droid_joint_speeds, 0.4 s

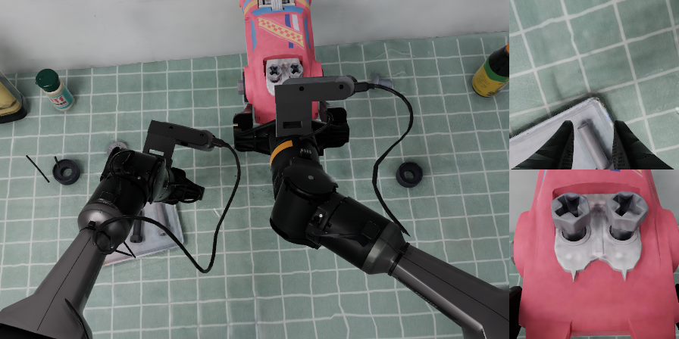R joints 50 104 -91 -49 56 72, 407 -25 248, 76 -4 -65, -4 -100 1, 92. L joints -20 105 -70 2 45 -2, 369 170 87, 23 -1 -97, -33 -94 -7, 23. Camera 91 49 953, 32 -3 -95, -10 -100 0

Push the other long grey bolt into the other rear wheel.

[0.00, 0.00, 0.00, -0.01, 0.00, 0.00, 0.18, 0.12, 0.20, -0.23, -0.15, 0.42, -0.55, 0.77]
